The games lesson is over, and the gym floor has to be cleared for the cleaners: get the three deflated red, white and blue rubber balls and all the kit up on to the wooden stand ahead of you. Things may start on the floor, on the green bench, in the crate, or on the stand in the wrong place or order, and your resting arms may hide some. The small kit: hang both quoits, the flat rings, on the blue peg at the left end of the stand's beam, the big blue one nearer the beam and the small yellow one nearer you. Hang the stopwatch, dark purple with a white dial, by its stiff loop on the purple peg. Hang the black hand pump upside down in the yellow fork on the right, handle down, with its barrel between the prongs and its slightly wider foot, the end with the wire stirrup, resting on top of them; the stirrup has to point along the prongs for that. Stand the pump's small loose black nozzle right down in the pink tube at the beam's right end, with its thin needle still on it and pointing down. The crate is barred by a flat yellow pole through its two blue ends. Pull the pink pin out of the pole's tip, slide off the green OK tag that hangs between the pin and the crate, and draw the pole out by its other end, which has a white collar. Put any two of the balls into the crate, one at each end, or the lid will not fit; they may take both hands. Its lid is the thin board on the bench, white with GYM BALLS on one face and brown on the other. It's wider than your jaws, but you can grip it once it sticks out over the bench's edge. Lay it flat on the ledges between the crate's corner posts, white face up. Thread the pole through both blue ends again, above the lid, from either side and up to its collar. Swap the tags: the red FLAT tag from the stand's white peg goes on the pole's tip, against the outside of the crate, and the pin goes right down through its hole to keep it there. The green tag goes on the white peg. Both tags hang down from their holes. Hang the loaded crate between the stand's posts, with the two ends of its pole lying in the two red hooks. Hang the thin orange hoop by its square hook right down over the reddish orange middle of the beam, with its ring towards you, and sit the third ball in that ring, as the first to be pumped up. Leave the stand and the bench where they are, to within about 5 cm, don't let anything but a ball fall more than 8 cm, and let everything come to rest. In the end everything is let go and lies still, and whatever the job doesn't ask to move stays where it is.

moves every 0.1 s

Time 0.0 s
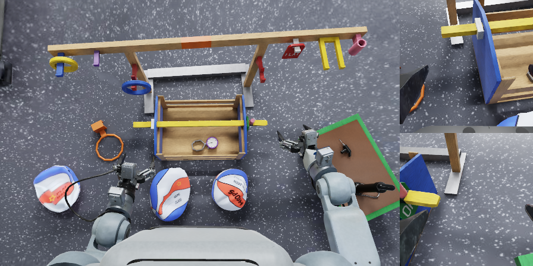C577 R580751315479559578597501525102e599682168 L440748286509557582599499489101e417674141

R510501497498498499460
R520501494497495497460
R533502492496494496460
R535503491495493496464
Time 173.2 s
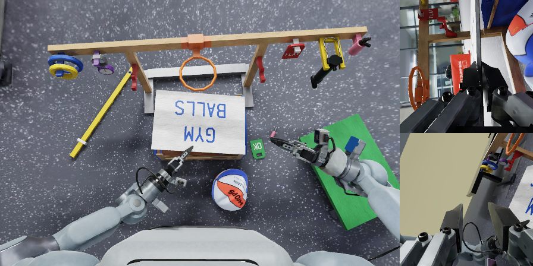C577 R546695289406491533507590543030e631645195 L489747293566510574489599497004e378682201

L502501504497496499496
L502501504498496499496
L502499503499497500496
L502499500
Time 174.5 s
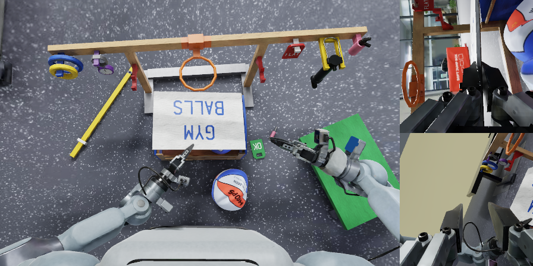C577 R546695289406491533507590543030e631645195 L490749295562512578490599493004e381685200

L500523499
L500523499
L501518501
L503513502
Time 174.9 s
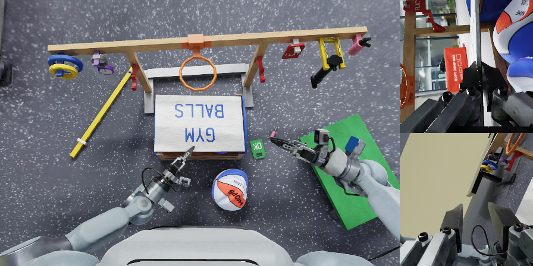C577 R546695289406491533507590543030e631645195 L490756295562512578490599493004e385688201

L504507505
L506504506500501499496
L503507504500501496496
L501512501500500494496
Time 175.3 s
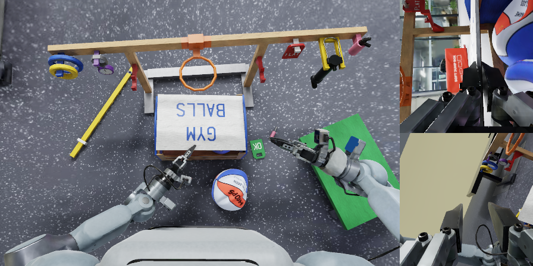C577 R546695289406491533507590543030e631645195 L491759296563510577493600493004e387691202

L500513500500500494496
L500513500500500494496
L500509500500500497496
L500508500502500499496
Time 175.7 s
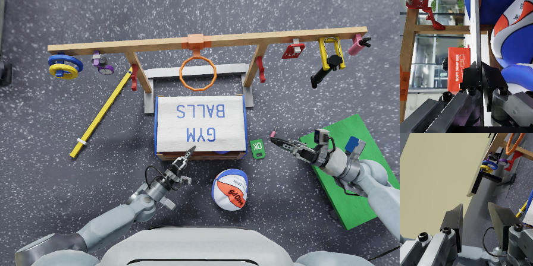C577 R546695289406491533507590543030e631645195 L491762296563504578500600494004e392694202

L500509500
L500510500502500500496
L499510500502500500496
L499510499502500500496
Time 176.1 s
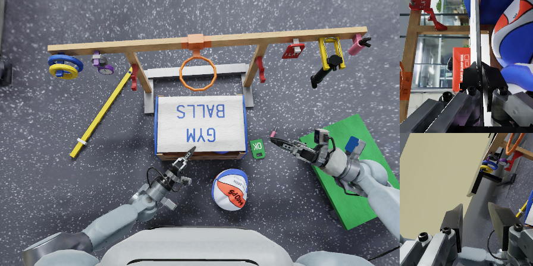C577 R546695289406491533507590543030e631645195 L491764296563501578501600498004e395696202

L499511499502500500496
L499508500
L499505500
hold
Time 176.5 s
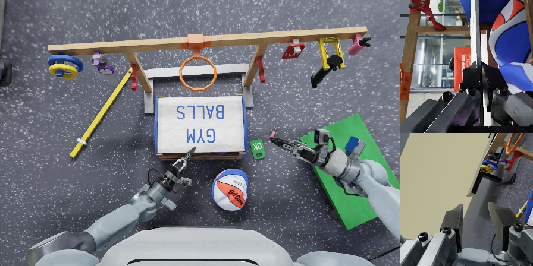C577 R546695289406491533507590543030e631645195 L491767296563500578501600500004e397698203

hold
R498511500503498496540 L500501500500500500522
R496522500507495493540 L500501500500500500522
R496529502509494491528 L500501500500500501517
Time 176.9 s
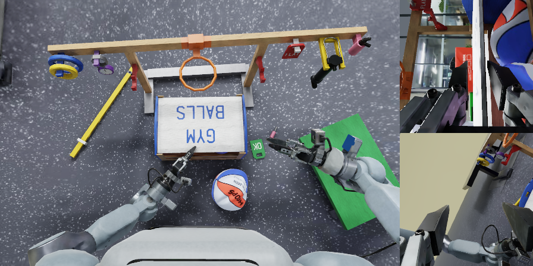C577 R545700288404495529510587548060e630649195 L491767296563499578501600500021e397698203

R496532504509494490510 L500502500500500501505
R495533504510494489500
R495534504510494489500
R496533503510494490500 L493501491
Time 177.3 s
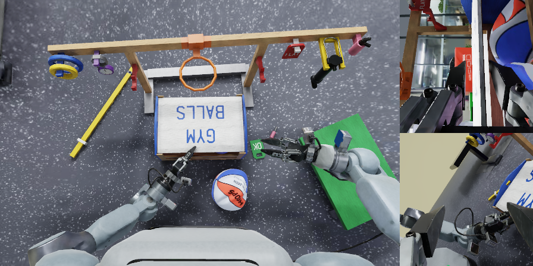C577 R542715289402508518518575563070e627660199 L491767296563499578501600500025e396697202

R497533502510493490500 L486501483
R498534500509493490500 L480502476498500500500
R499534500509494490500 L479501474
R500535498509494491500 L486501480492502499540
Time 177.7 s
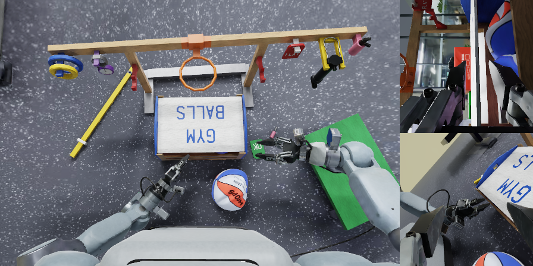C577 R541729288403521510521562575070e624666204 L483768287563502577501600497031e391693199

R501534498509493491500 L493502487485504498540
R503534497508493491500 L499497493483504497532
R504533497508494492500 L502497494482504497513
R505534493507494492500 L504497494482504497505
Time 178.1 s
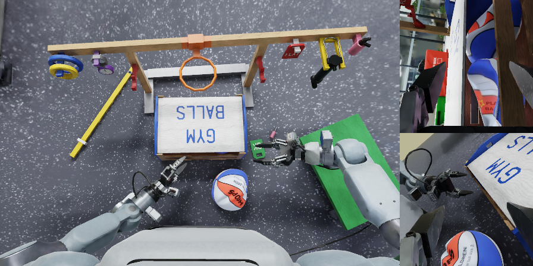C577 R543743286405532504520549585070e621670207 L482770283568520571503596470068e382686198

R506534491507494492500e500500509 L503498495483503498500
R506532489508494492500e502497507 L503498495483503498500
R507533486508493491500 L502499494483502499500
R507531484507494491500 L501500494483502499500
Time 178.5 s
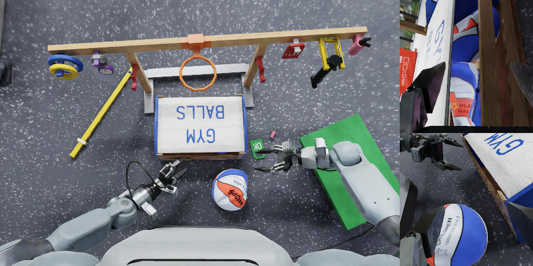C577 R545756282410543500517535592070e622670209 L482772280570537561503584446069e376679200

R507530483507494491500 L503500493483502499500
R508529479507494492500 L502501494483502500500
R507527478508494492500 L502500494482502499500
R508528477507494492500 L502501494483501499500
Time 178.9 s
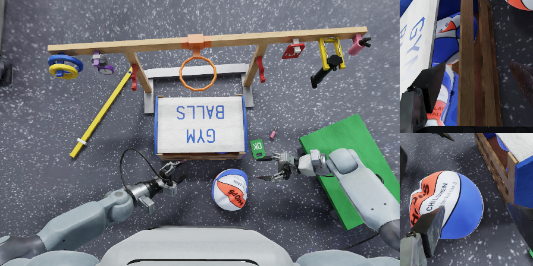C577 R549768274416554498512522597070e622669207 L482774276572551547503566425069e372675203

R506526477507494492500 L503502493483501500500e498497503
R507527477507494492500 L506504489482501500500
R507526476507494493500 L508505489483501500500
R507527477507494493500 L512509486483501501500
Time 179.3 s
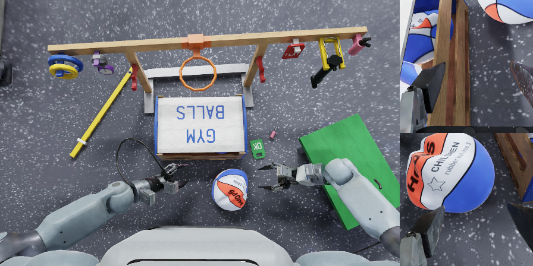C577 R553779266423564498505509599070e623668204 L484778271572562531502543410069e373676204

R507527477507494492500 L515510484483500501500
R500528480506495493500 L519511480483500500500
R493529482505496495500 L520513478483501501500
R485524489502498498500 L519516478483500502500
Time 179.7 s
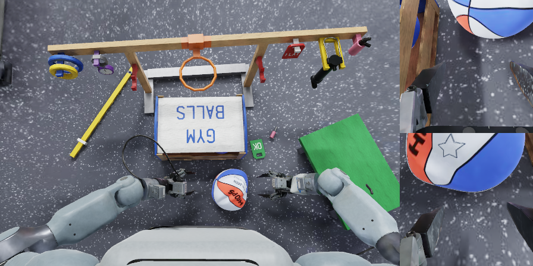C577 R553790260429570499499500600070e622669202 L492783262572568514501518402069e377681207

R484519495 L518515480484500501500
R490512500 L511510487490500500500
R497505501 L508511494494500501500
R501502500 L510513494495500501500
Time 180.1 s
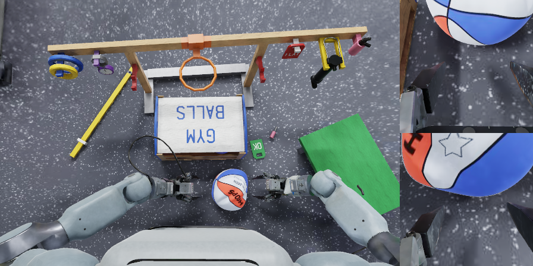C577 R549794259429570499499500600070e619673202 L498788257571570504501504400069e382686209

L513511494495500500500
L508510494496500501500
L506509498
L506507499
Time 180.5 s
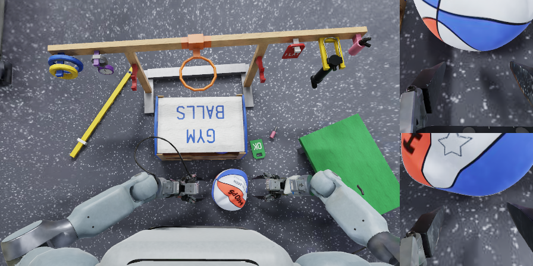C577 R549794259429571499499500600070e619673202 L501791255571570501501500400069e385689210

L505506500
L504506500
L504507500
L505506500
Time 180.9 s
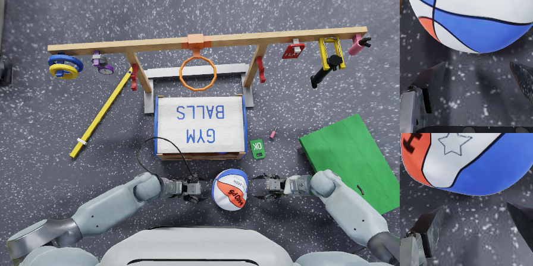C577 R549794259429571499499500600070e619673202 L504794255571570501501500400069e388691211

L504504500
L501502500
hold
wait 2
R493505500 L507505501
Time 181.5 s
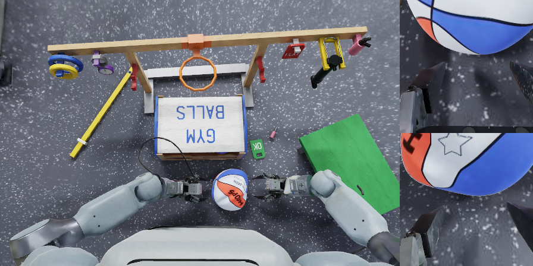C577 R549794259429571499499500600070e619673202 L505795255571570501501500400069e389692211

R486510500 L514510501
R482512499 L517512500
R485512500 L514514500
R488511500 L511512500
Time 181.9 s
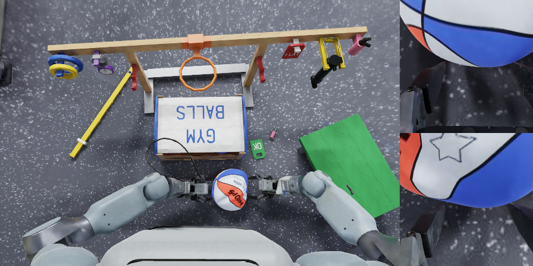C577 R543798259429571499499500600070e616677202 L510799255571570501501500400069e394696212

R490510500 L510510500
R490509500 L509510500
R489509500 L509510500
R492496499 L506497500
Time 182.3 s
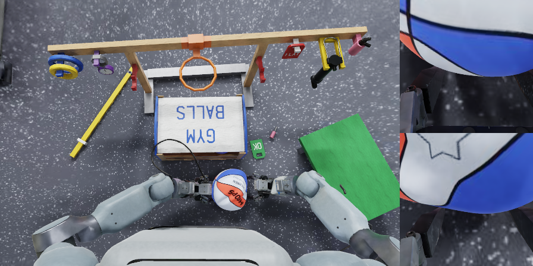C577 R540802259430571499499500600070e613681203 L514803255571571501501500400070e398698213

R496483499 L503484501
R498476499 L503475501
R497475500 L504473501
R497475500 L504473500
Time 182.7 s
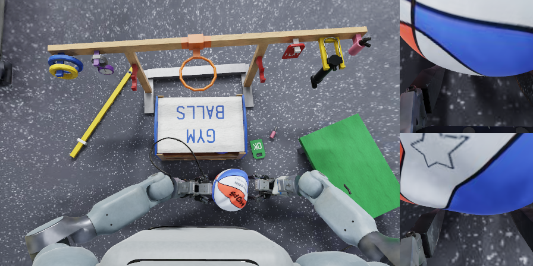C577 R540796259430571499499500600070e617676201 L514797255570571501501500400070e395697212

R497475500 L504473500
R497476500 L504474500
R497476500 L503475500
R497485500 L503484500
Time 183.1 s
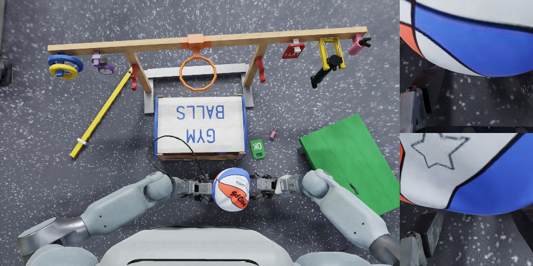C577 R540787259430571499499501600070e621670200 L514788255570571501501500400070e391694212

R497493500 L503492500
R497497499 L503497500
R497497500 L503496500
R497497500 L503496500
R497497500 L502497501
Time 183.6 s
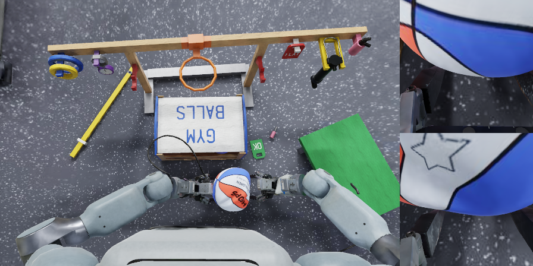C577 R540786259430571499499500600070e621669200 L514786255571571501501500400070e391694212

R497498500 L502498500
R498498499 L501499500
R498499499
R498499500
R498499500
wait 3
R492489503 L494488504
R486478507 L487478507
R481469510 L483469511
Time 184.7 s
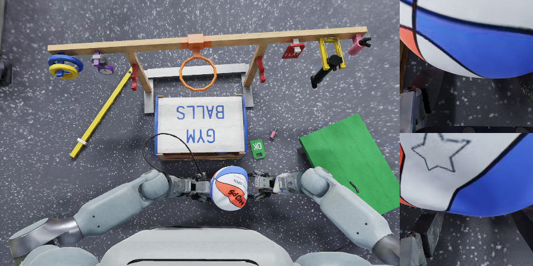C577 R536782260429571499499501600070e622668200 L511782256571571501501500400070e388692212

R479466511 L481465511500499500500
R478463512501499500500 L480463512
R478463512 L480463511
R478464512501498500500 L480463511
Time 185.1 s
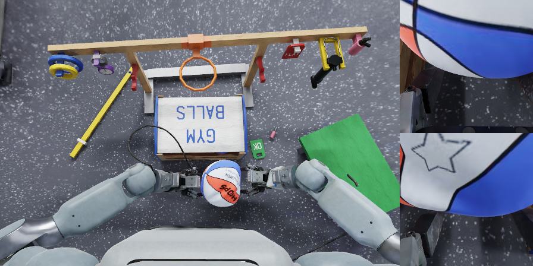C577 R527766264430571498498501600070e624665202 L502767261571571501502499400070e378682212

R478464513 L480463512501499500500
R479463514 L480463513
R479463514 L481464513
R481464517 L483465517
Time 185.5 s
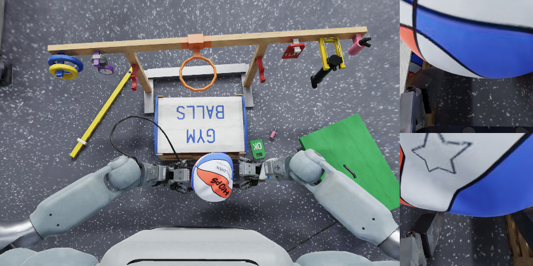C577 R518752269430571498497501600070e625665206 L493752265571571502503499400070e371673212

R483464521 L484465520e490485502
R485465525 L487466525e493489504
R488466528501499501500 L489467527
R490468531 L492469530
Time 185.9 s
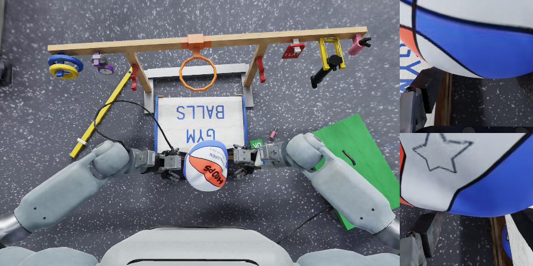C577 R513738278429571497496500600070e623668212 L488739274571571502503499400070e368668215

R493469533e490514521 L494470532
R494470534 L495470534
R495471535 L496470535
R495471535 L496471535
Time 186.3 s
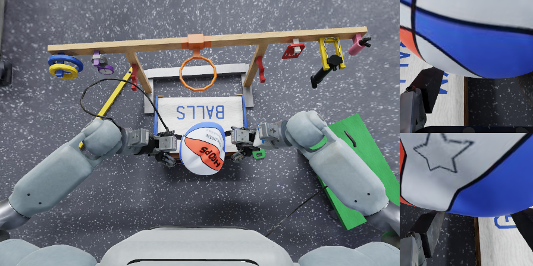C577 R510726291429571497496500600070e619672221 L485727287571571502503500400070e368668222

R495471535 L496471534
R495472534 L496471533
R495472534 L496471533
R495472534 L496471534
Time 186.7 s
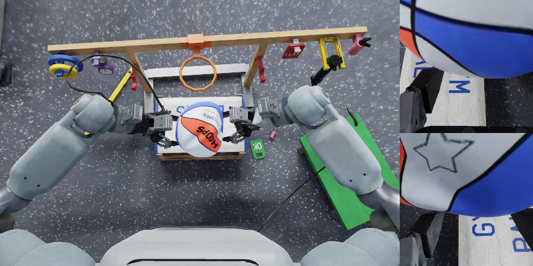C577 R507715304429570497496500600070e614673233 L483716300570571502503500400070e371667230

R495472535e496486536 L496471534
R496474534e497482536 L496473534
R497475533 L497474533
R497479532 L498478532e505487527
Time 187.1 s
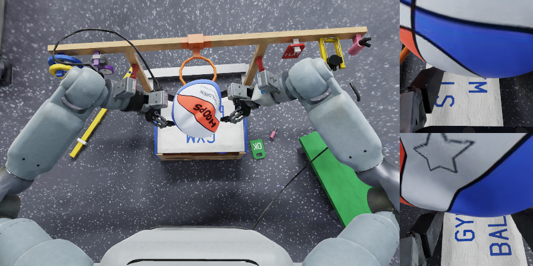C577 R505704317429570497496499600070e612669246 L481705313571571502503500400070e374666240

R498482532 L498482532e505485526
R499487533499502500500e496480528 L499486532
R500489534e497476527 L500488534
R502493535 L502491535
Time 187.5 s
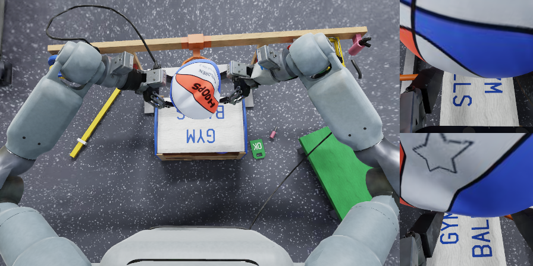C577 R505699329429570498497500600070e608663257 L480699326571571502503501400070e377662251

R502495536 L502494536e513487528
R503498536499502499500 L503497536499501500500e514484529
R503499536e490481523 L503499537
R503501534e492480521 L503501534
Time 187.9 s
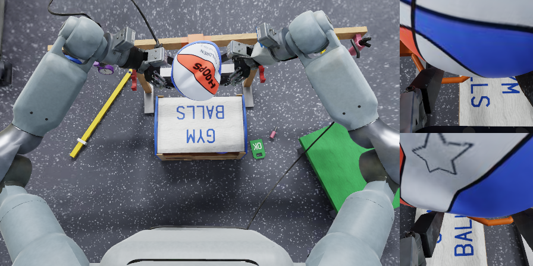C577 R505698343429571499498500600070e603658266 L481698340571571501501501400070e383657261

R503503529 L502503528
R501503518500502500500 L501503518e507488514
R501507511 L501507510e502488509
R500510508e500493504 L500511507
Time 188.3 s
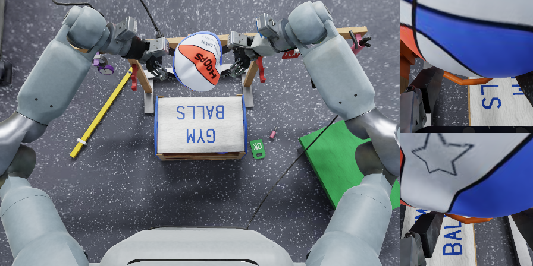C577 R506700350429571500499499600070e600655270 L481700347571571501502501400070e386655266

R500509505e501490504 L500509504
R502507502 L501508502
R501508502 L501509501
R501509501 L501510500e499495502
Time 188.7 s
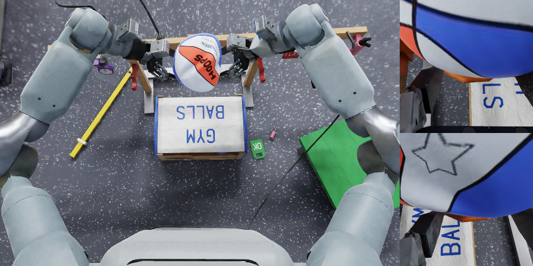C577 R506703351430571500499499600071e601654270 L481703348571571501502500400070e386655267

R500506501 L500507500e498492503
R499505501e502494502 L499505500
R499506501e502493502 L499506501
R501507501 L501508500
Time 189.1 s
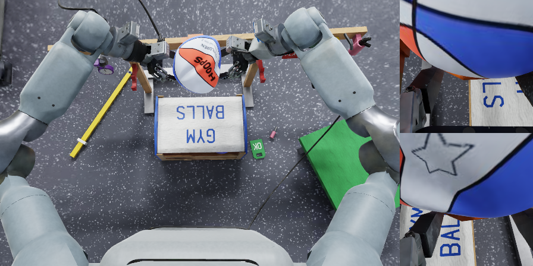C577 R505705351430571500499499600071e601653270 L481706348571571501501500400070e386653267

R501507501 L501508500
R501504501 L501505500
R500502501 L500502500e500496502
Le500495503
